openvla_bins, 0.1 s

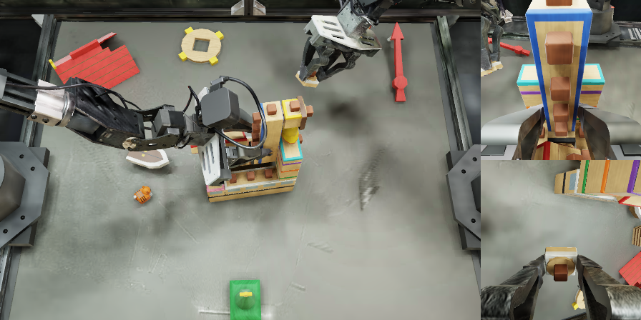R 127 -151 840, -50 50 70, -81 0 -58, 31. L 37 -32 771, 89 5 45, 14 92 -37, 31. Camera 839, 0 -38 -92

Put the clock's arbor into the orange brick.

130 132 126 120 129 136 0 128 128 128 128 128 128 0
